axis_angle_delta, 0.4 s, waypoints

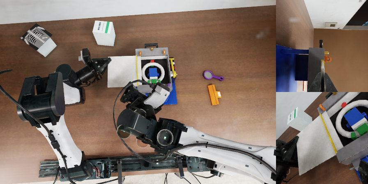R 260 18 204, 88 10 -47, -27 -72 -65, 93. L 436 140 117, 51 -86 0, 0 0 100, 3. Camera 61 30 791, 31 -1 -95, -7 -100 -1

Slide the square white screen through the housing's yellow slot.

right gripper: 9.3
left position: -0.1 -4.8 0.0; rotation: 0.04 -0.09 1.00 0.9; gripper: 0.0
